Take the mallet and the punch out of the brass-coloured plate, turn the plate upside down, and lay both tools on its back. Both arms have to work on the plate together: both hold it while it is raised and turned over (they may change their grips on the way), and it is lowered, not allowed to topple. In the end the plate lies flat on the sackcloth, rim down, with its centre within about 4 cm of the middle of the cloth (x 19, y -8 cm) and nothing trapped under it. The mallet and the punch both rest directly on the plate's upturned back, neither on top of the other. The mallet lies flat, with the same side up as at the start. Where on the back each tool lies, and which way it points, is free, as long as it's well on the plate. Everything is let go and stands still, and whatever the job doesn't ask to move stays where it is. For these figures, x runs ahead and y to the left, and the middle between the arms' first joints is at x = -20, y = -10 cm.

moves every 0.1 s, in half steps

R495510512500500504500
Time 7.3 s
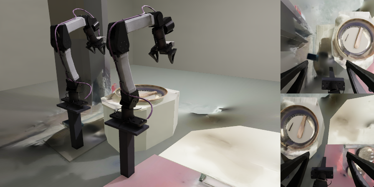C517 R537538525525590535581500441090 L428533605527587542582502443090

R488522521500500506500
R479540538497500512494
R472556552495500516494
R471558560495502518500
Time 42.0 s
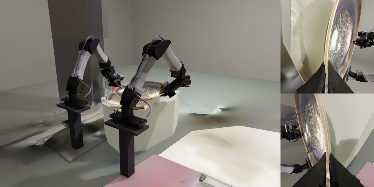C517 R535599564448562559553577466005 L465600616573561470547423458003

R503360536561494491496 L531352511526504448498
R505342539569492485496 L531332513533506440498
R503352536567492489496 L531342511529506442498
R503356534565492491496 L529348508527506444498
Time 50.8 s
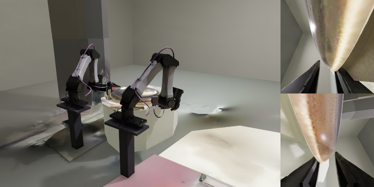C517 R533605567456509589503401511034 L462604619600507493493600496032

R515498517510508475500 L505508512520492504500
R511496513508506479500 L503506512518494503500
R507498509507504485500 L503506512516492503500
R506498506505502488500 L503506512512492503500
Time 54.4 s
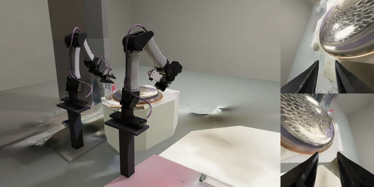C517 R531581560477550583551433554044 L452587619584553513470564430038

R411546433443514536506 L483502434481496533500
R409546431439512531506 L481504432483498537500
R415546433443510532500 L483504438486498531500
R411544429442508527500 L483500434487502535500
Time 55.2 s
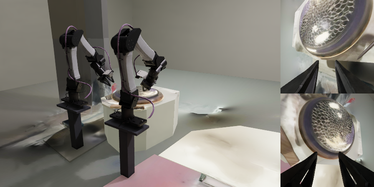C517 R510584552473576559550459576052 L449590603561579504448543426038

R433528431447502512500 L484486453496508530500
R431522430447498508500 L482486448497510532500
R430522426444496502500 L476488446497512536500
R420528421440490495505 L477488440501518540500
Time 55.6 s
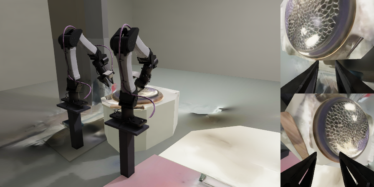C517 R499585548472586543541470586055 L448590596547588499436533431038

R418532419441486491505 L477486436501520542500
R430546416443486487505 L473496438503522542500
R439554415445484484500 L471502441503522542500
R446558417447484480500 L470512445505524539500
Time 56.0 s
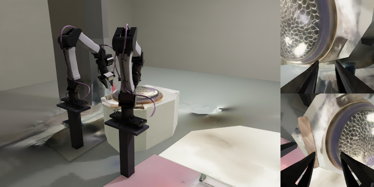C517 R485589544477594525522481596060 L447591587528596496421520442038

R456560420451486480500 L472516452507522535500
R472552426457492483500 L475516462506518529500
R486546429461498485500 L473520464504516526500
R493540431463502487500 L471522466502514524500
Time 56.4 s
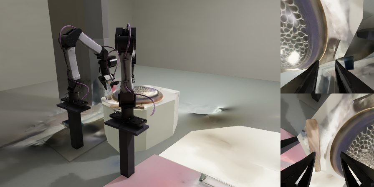C517 R479593542483597516510486599060 L446593583516599498413513452038

R497538432465502489500 L473524464500514524500
R499536434467504491500 L475522466500512522500
R501532434468504493500 L476518472499510518500
R505530434468506493505 L476514474499508516500
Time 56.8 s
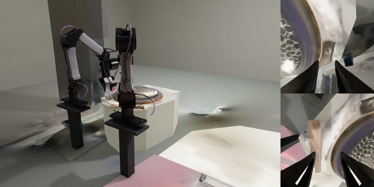C517 R476595541488598512504488599061 L445596579507600500409506460038

R507528436468508495505 L478514476499508516500
R509528437470510496500 L480514474501510516500
R509528437470510498500 L480512476499508514500
R509526439470510498500 L479508480499504510500
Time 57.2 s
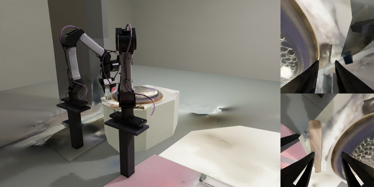C517 R476595541489599511503489599065 L444598577502600501406502465038

R511524439470510500500 L481504486497500508500
R511524439472510500500 L483504487498498506500
R511524439472510500500 L487502489496498504500
R509520442474510500500 L487502487496498504500
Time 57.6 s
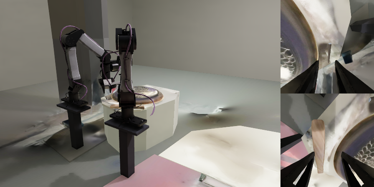C517 R476597538489599507504494600065 L444599577501600502406501466038

R506512454478506500500 L487500487496498504500
R504504470486504501500 L487500489
R503502482492502501500 L491498489
R501500490 L493498491
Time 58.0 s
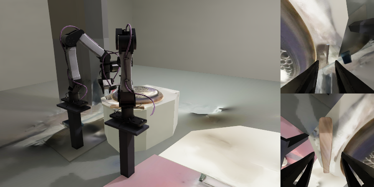C517 R477598533490600500507501600065 L442599576499600501406499466038

R498500496 L496496494
L498496496
L502496498
L502496500
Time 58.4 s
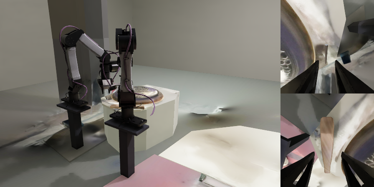C517 R477598533490599499507502600065 L442599576499600500406499465038

hold
hold
hold
R498508502 L502508502506504500500
R498516500 L502516506510508503500
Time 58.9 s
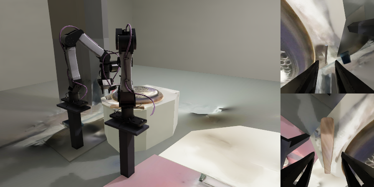C517 R477599532489599498507502600065 L442599575498600500406498466038

R498538500 L503540510516512505500
R496556504 L504556520522514506500
R495558508 L504560522520512504500
R495550516 L506556523516508501500
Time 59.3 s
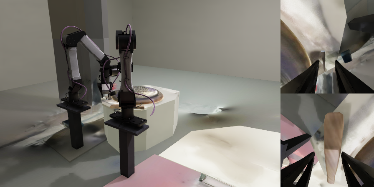C517 R477607529490599495507506600065 L440606574495600505404497471038

R496528524510500499500 L512534525512504499500
R496512524510500499500 L514520523510504499500
R496504520508500499500 L511512519508504499500
R497502514 L507510515506504500500
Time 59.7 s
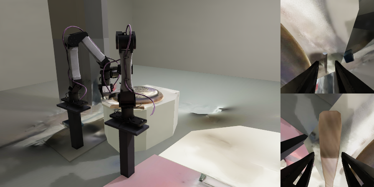C517 R477609531489599498507503600065 L442609576497600508404499471038

R499504510502500498460 L503510512506504500500
R499504508502500498460 L501510510506504502500
R500502506502500498460 L499508508504504502462
R500502504502500498462 L500506504502502502462
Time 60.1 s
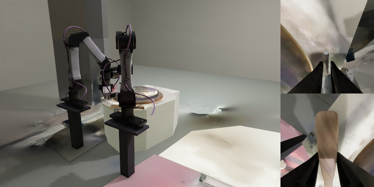C517 R477609532489599499508502600040 L442610577497599510404500472012

R500502504502500500462 L500504502502502502484
R500502504502500500462 L500502500500500500493
R500488504 L500502500500500500493
R500474504 L500502500500500500493
R508446505502504500490 L500490500
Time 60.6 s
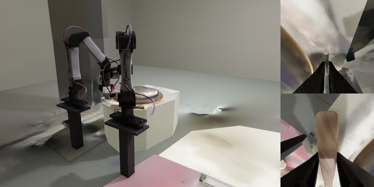C517 R477609532490599498508503600040 L442610577496599510404499473008

R516418503502508500490 L500478500
R520406504502510500490 L500472500
R524418496500512500490 L498450506500496500493
R525442486496512500490 L495434512500494498493
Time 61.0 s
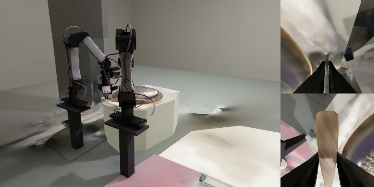C517 R479599534489599502511499599040 L442608577495599510404498473008

R524458480494512500490 L497426518500492496493
R521462484496510500490 L493432515500490498493
R519462493500508500490 L489444509498492502493
R514464497502506500490 L490458501498494502493
